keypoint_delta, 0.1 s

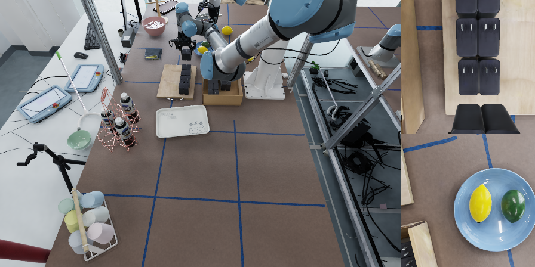R 82 806 1434, -1 100 -1, 29 1 96, 87. L -99 867 1273, 1 99 12, -100 0 7, 65. Camera 1008, 0 82 57, 100 0 0

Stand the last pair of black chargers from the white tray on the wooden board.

R500500500499500496501500504 L502501508540500497461501504
